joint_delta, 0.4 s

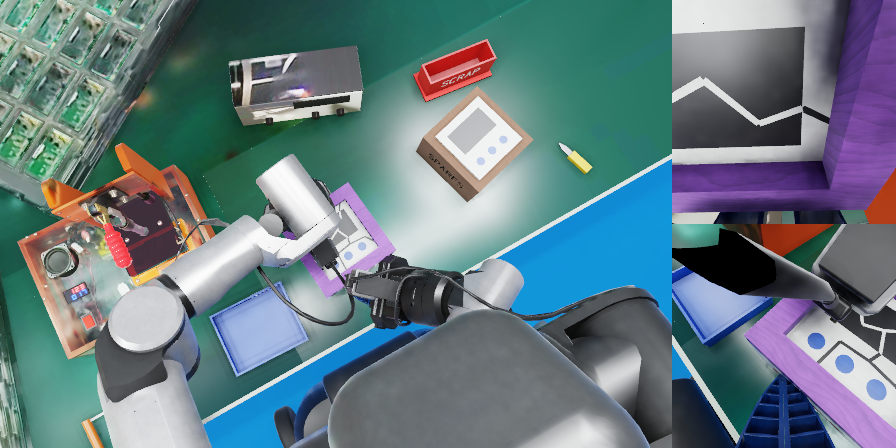R joints 28 -19 27 -130 158 -54 56, 204 -48 69, 43 50 -75, 76 -65 0, 0. L joints -76 17 -86 -73 -121 -68 5, 389 -24 58, 19 2 -98, -9 100 0, 17. Camera 179 2 1071, 14 -8 -99, -49 -87 0

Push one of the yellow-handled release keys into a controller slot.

R549453469465465532499513 L498501498497501500496513
